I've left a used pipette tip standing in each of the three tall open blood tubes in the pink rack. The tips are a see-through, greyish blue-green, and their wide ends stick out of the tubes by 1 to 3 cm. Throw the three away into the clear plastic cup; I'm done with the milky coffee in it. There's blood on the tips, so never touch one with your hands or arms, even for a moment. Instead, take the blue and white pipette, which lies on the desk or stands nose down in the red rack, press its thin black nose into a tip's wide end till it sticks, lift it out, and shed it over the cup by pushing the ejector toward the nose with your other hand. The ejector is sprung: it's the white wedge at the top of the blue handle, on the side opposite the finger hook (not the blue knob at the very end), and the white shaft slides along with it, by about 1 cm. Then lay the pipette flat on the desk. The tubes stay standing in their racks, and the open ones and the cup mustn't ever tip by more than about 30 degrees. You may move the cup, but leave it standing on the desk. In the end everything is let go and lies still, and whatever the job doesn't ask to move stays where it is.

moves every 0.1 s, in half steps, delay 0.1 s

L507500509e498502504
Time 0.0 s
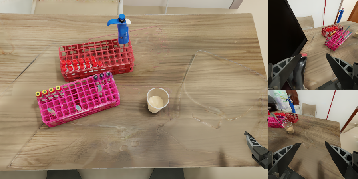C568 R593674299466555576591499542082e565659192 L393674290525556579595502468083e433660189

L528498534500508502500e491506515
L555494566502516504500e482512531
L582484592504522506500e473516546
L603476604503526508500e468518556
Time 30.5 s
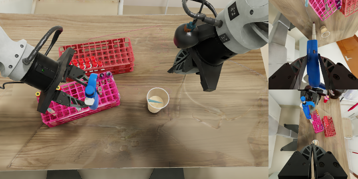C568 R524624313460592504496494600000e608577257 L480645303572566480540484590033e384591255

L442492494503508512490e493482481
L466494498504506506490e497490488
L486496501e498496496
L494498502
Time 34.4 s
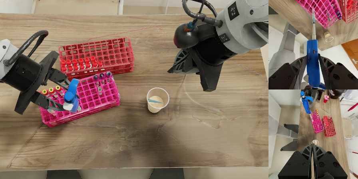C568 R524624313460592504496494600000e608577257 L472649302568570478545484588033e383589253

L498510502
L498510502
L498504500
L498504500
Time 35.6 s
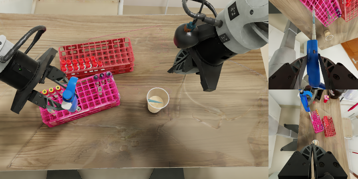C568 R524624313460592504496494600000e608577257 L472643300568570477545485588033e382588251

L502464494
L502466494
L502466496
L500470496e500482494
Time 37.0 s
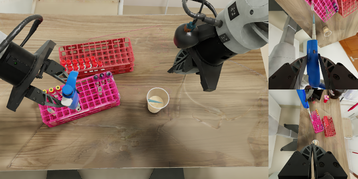C568 R524624313460592504496494600000e608577257 L476634300571568480541483590033e383585251

L565498515497486484490e505516518
L575498519495482482490e506518523
L579500522493478479490e508522525
L581498522493476479490e508528525
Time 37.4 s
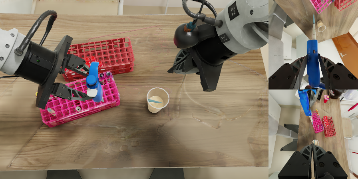C568 R524624313460592504496494600000e608577257 L491632305582557490525480595033e384589254

L576500524491474479490e508532527
L574500523489474479490e510536527
L568504525487472481490e510540527
L560508524487470483490e510542523
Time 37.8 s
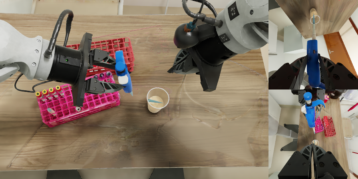C568 R524624313460592504496494600000e608577257 L505631311589546504505483598033e385594259

L551512522485470487490e511544519
L541514519485472489490e511544517
L535514519487474489490e511544513
L525518516486474493490e509542511
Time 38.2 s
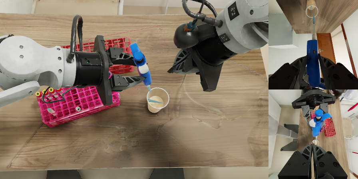C568 R524624313460592504496494600000e608577257 L514633318590538521481492598033e387602262

L517520511488478495490e510540507
L514518507490482495490e508534505
L510516505490484497490e506528502
L506512502492488497490e506522502
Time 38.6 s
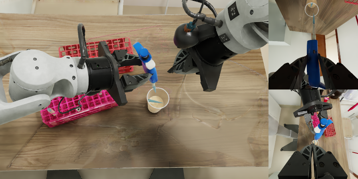C568 R524624313460592504496494600000e608577257 L517637321586538533464501593033e389609264

L504506500496494498490e502514500
Le502506500
hold
hold
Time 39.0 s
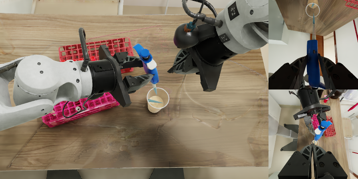C568 R524624313460592504496494600000e608577257 L518637321586538535461503592033e390612264

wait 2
L504524504e504508504
L512570507500500502490e513526509
L512588503e515530511
L508554495e510518505
L502516498
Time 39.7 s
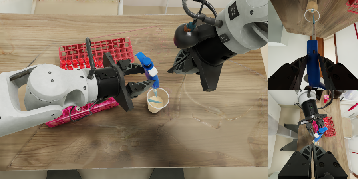C568 R524624313460592504496494600000e608577257 L520649322585539535461503592033e391615265

hold
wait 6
R483516509e493500516
R454548523e481504541
R446558520e476508548
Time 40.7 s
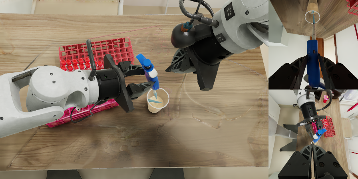C568 R520628316460591506496492600000e607577259 L520649322585539535461503592033e391616265

R471534506e486506527
R492508499
hold
hold
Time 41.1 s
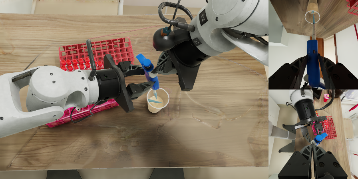C568 R517632317460592504496494600000e605578264 L520649322585539535461503592033e391616265

hold
R502512502e502506500
R508534503e506516498
R510540501e508518497
R508528499e504510498
R504514498 L500496500
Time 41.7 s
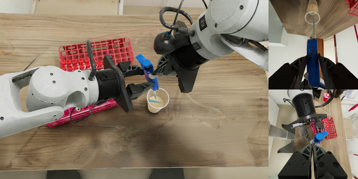C568 R517636317459591505496493600000e606580264 L519650322585539535461503592033e391616265

R504510498 L500494500
R504510498 L502494500
R504508498 L502494500
R504508498 L500496500
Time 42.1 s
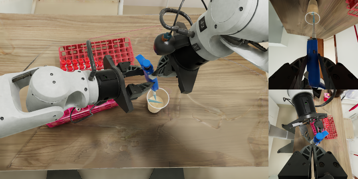C568 R518637317460591505496493600000e606580264 L519649322585539535461503592033e391616265

R502504498
R502504498
hold
hold
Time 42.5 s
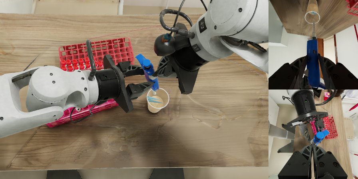C568 R518637317460591505496493600000e606580264 L519649322585539535461503592033e391616265

hold
hold
hold
R512474497e503492490
R533422488e508476471
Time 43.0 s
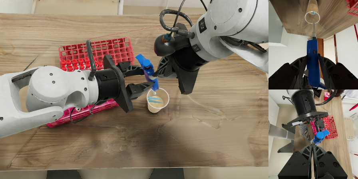C568 R518637316460592504496494600000e606580263 L519649322585538535461503592033e391616265

R537400491e511474465
R518436499e506484478 L498506500
R502478502 L498506500
R498494502 L498504500
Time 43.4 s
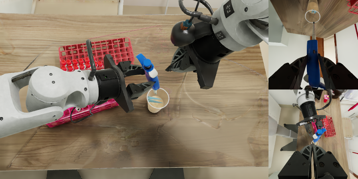C568 R524625315460592504496494600000e607576259 L520649322586538535461502592033e391616265

R498494500
R498494500
R498494500
R498496500
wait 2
L494500502e496498498
L474500504502500502490e485490483
L445498506506500504490e471480464
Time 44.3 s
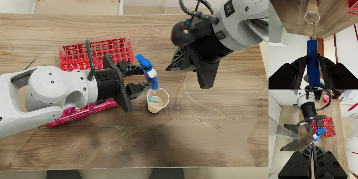C568 R523624314460592504496494600000e607576259 L517649322585539535461502592033e389614262

L417492510508498507490e458470443
L395492506509496509490e452462422
L380490501511496511490e451456406
L370490491511498513490e456454390
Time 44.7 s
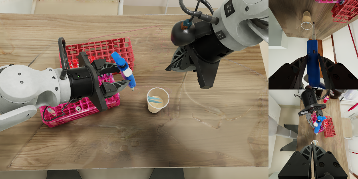C568 R523624315460592504496494600000e607576259 L498648322583542538461494592033e382608249

L365488480511498513490e465454377
L364490468509496515490e475456370
L371492458507494517490e490460367
L383492451507496517490e501466372
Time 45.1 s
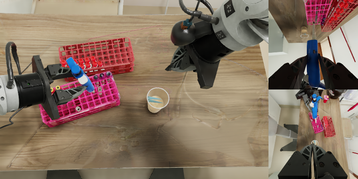C568 R523624315460592504496494600000e607576259 L472647315578548541462485591033e377600225

L397494448505496514490e513472381
L411494449503496514490e520480395
L429498453501496512490e522486413
L450498464501498508490e521490435
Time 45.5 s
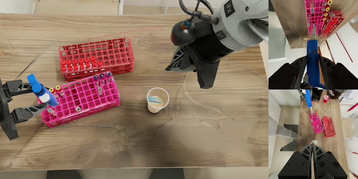C568 R523624315460592504496494600000e607576259 L454647304572555543462479590033e379595205

L472498478e513496463
L489498491e505498484
hold
hold
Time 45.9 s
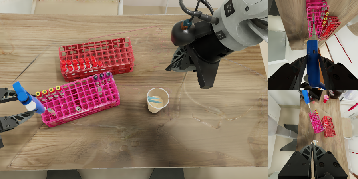C568 R523624315460592504496494600000e607576259 L451647301571556543462479590033e381594199

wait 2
L502502500
L502506502
L504508502
L504508502
L504508504
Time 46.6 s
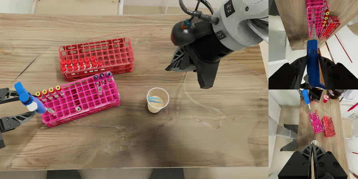C568 R523624315460592504496494600000e607576259 L451647302571556543462478590033e380594199

L502508504
L502508504
L502510504
L502508502
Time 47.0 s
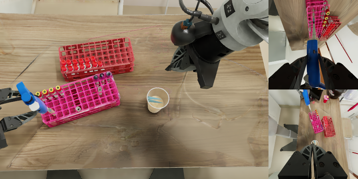C568 R523624315460592504496494600000e607576259 L452649302571556543462478590033e380595201

L500506502
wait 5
L500502500
L500504500
L500506500
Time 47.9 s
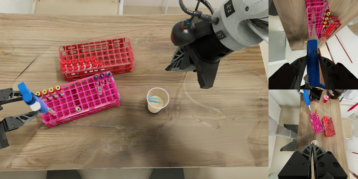C568 R523624315460592504496494600000e607576259 L452650302571556543462479590033e380595201

L500508500
L500508500
L500504500
hold
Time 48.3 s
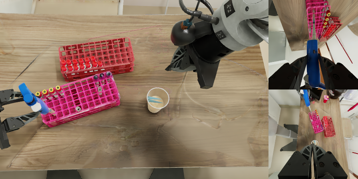C568 R523624315460592504496494600000e607576259 L452651302571556543462479590033e380595202

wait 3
L500504502
L500506502
L500508500
L498510500
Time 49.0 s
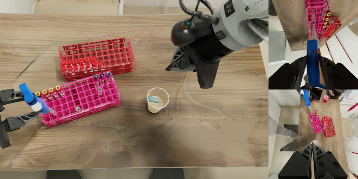C568 R523624315460592504496494600000e607576259 L452651303571555543462478590033e380595202

L498510500
L496512500
L498508500
hold
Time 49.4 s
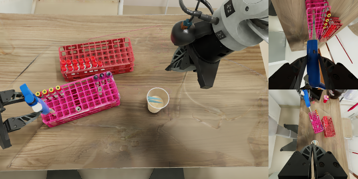C568 R523624315460592504496494600000e607576259 L452653303571555543462478590033e380595202

L500490498
L500480494
L500470494
L502466494
